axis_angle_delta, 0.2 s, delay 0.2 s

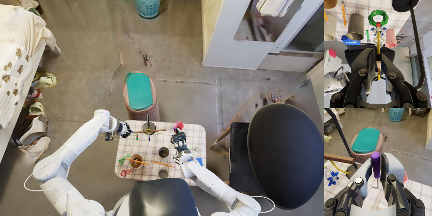R 487 -58 258, 92 38 -12, 38 -92 -2, 12. L 455 198 246, 8 -50 -87, 99 15 0, 8. Camera 77 6 1433, 42 2 -91, 7 -100 2

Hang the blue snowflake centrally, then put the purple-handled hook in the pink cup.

right position: 4.8 -2.1 0.0; rotation: -0.46 0.74 -0.49 6.9; gripper: 0.0
left position: 0.0 0.0 0.0; gripper: 0.0
